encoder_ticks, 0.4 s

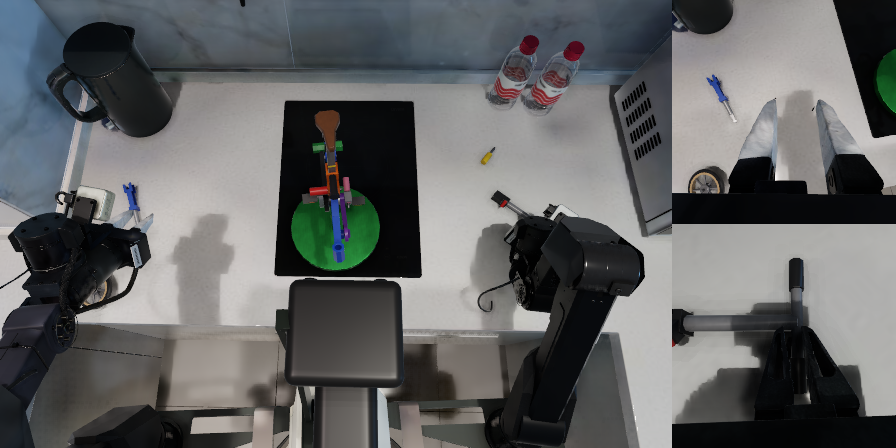R joints -10 115 -18 -70 -21 23, 352 -447 10, 60 -48 -64, -64 -77 -3, 9. L joints 3 65 -46 3 -13 9, 335 305 244, 76 -19 -63, -23 -97 1, 25. Camera 74 -20 929, 32 0 -95, -4 -100 -1
1931,3360,1847,1257,1805,2312,9,2082,2788,1529,2077,1904,2150,25

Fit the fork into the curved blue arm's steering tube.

1933,3362,1848,1259,1803,2313,0,2135,3025,1422,2071,1969,2072,25
